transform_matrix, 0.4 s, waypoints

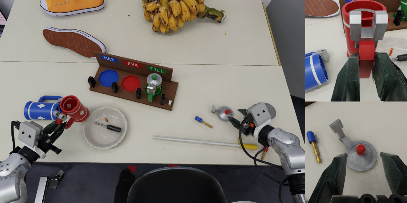R 284 -265 51, 71 41 -57, 50 -87 0, 43. L 266 297 111, 81 -47 -34, -50 -87 1, 14. Camera 79 30 678, 39 -2 -92, -5 -100 0
right matrix: 0.492 0.501 0.712 0.284 0.283 -0.865 0.413 -0.265 0.823 -0.002 -0.568 0.051; gripper: 0.043
left matrix: 0.297 -0.499 0.814 0.266 -0.161 -0.867 -0.472 0.297 0.941 0.009 -0.338 0.111; gripper: 0.014

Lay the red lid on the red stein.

right matrix: 0.492 0.515 0.702 0.301 0.284 -0.857 0.429 -0.251 0.823 -0.012 -0.568 0.030; gripper: 0.044
left matrix: 0.297 -0.499 0.814 0.266 -0.163 -0.866 -0.472 0.297 0.941 0.008 -0.338 0.111; gripper: 0.000
